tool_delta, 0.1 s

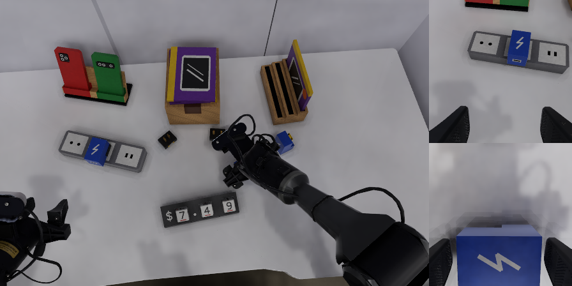R 81 776 257, 2 95 30, 81 -19 55, 76. L -317 634 127, 4 71 71, 100 0 -5, 57. Camera 799, 0 93 37, 100 0 0

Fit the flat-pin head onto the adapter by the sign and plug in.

R500500487500501500502 L511541518488491511501
